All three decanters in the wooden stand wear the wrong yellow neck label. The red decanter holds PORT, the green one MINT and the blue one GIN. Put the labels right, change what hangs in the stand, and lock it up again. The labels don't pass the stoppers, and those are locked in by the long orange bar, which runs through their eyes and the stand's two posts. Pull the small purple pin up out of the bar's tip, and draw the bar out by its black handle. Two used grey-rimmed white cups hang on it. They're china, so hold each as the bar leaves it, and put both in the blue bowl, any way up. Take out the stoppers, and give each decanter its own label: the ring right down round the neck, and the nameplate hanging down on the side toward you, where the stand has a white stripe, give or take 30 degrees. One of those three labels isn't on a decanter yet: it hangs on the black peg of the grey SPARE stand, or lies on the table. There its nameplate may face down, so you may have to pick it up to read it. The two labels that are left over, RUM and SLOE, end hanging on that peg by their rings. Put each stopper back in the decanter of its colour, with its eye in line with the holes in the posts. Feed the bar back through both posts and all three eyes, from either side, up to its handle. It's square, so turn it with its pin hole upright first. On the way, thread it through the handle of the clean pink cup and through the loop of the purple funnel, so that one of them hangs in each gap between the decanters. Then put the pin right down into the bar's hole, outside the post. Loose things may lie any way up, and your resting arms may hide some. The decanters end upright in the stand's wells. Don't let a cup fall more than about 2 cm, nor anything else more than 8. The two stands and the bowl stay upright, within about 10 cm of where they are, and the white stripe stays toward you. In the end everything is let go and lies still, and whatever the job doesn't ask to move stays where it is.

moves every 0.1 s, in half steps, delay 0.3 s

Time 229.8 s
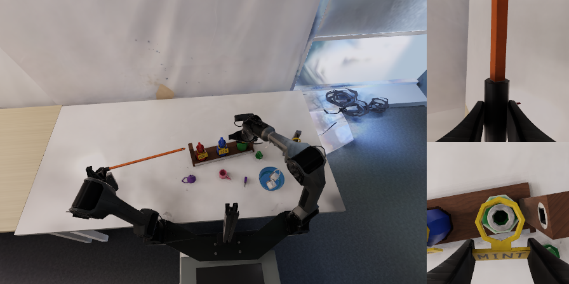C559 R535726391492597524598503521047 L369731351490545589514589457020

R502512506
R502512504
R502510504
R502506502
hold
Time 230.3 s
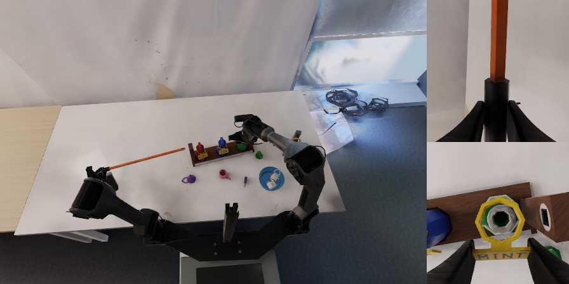C559 R535728391492597524598503521047 L369731351490545589514589457020

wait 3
R500504500
R500508500
R500510500
R500512502
R500510500
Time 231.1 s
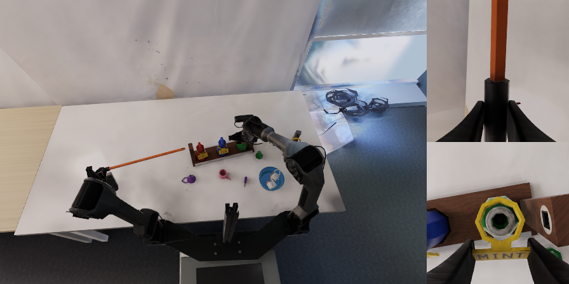C559 R535729391492597524598503521047 L369731351490545589514589457020

R500508498
R502508494
R503508492
R500506494
R500504494
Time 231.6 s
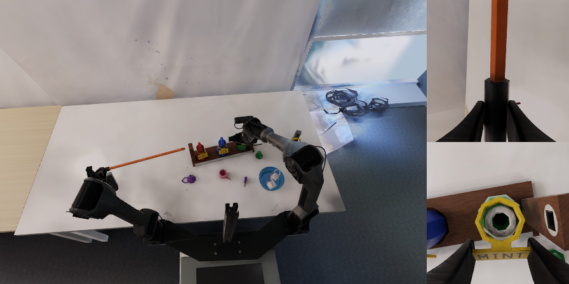C559 R535731391492597523598503521047 L369731351490545589514589457020

R498504496506500498500
R498506498510500499500
R498508502516500501500
R498508502520498502500
R498506502518498501500
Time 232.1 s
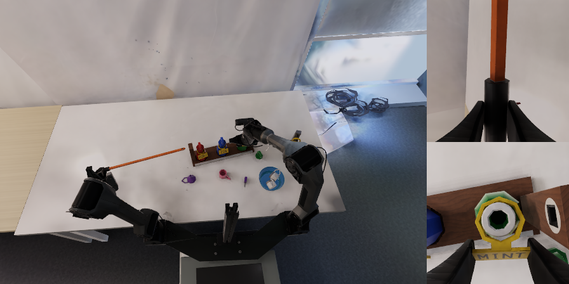C559 R536734390492597524598503520047 L369731351490545589514589457020

R496506502518498501500
R496506504518498501500
R496504504516500501500
R496504504516500501500
R496506504516498501500
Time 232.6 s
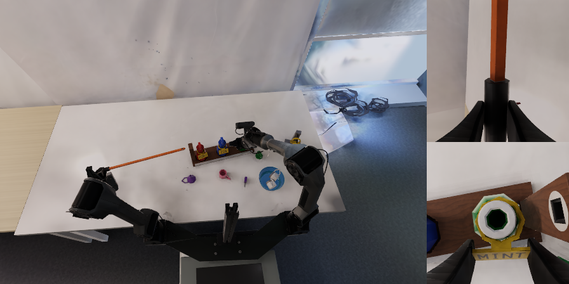C559 R536737390491593534598502520047 L369731351490545589514589457020

R496504502514498501500
R494504502512498501500
R494504502510498501500
R494502500508498501500
R496500500
